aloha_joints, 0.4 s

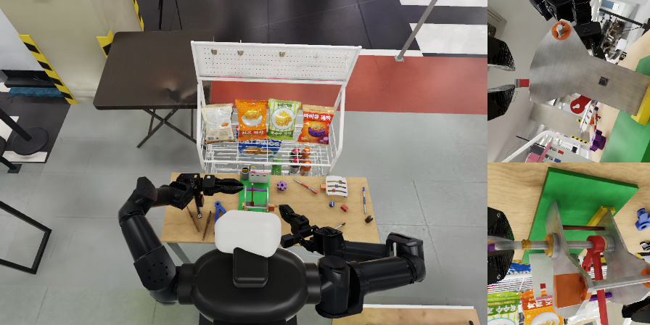R joints 136 -106 -78 -129 10 30 -25, 388 -164 76, 77 47 -43, 50 -3 87, 11. L joints -82 35 -140 -73 -65 38 67, 444 24 184, -5 -100 2, 94 -6 -34, 22. Camera -112 20 1347, 50 -1 -86, 0 -100 1
[-1.425, 0.607, -2.444, -1.281, -1.132, 0.670, 1.169, 0.23, 2.372, -1.845, -1.361, -2.256, 0.169, 0.530, -0.436, 0.12]

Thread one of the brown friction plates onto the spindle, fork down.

[-1.425, 0.609, -2.444, -1.286, -1.132, 0.672, 1.166, 0.24, 2.369, -1.815, -1.360, -2.241, 0.171, 0.489, -0.438, 0.00]
